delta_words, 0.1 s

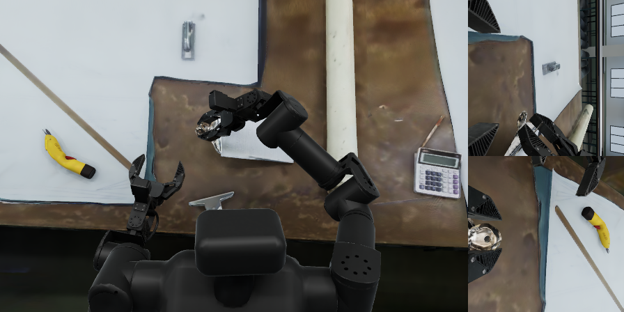R -104 1127 452, -72 70 -5, -6 1 100, 39. L -217 1117 362, 18 29 94, 98 1 -19, 108. Camera 1255, -1 95 31, 100 1 0

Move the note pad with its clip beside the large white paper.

R left 16 down 45 near 3 tipaway 1 tipright 6 close 39
